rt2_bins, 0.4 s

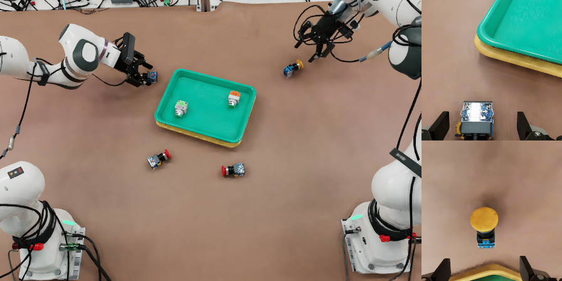R 631 -363 92, -35 57 -74, -86 -52 1, 80. L 593 230 32, -1 -70 -71, -100 0 0, 78. Camera -242 -20 1168, 43 1 -90, -2 -100 -2

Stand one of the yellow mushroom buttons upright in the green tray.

0 127 128 129 128 129 128 25 128 127 128 127 128 128 145
